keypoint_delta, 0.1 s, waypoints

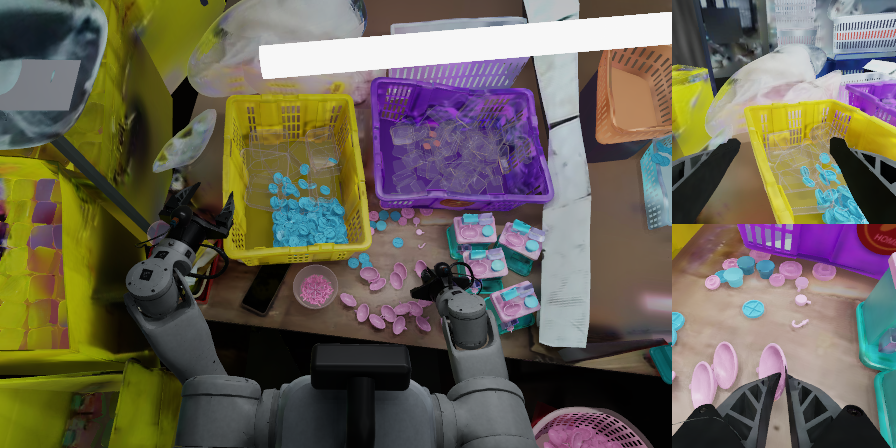R 243 1136 353, -16 73 66, 97 0 23, 9. L -269 864 451, 26 24 93, 96 2 -28, 82. Camera 1188, 0 92 40, 100 0 0

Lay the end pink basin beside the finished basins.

R524513480529504505515504495
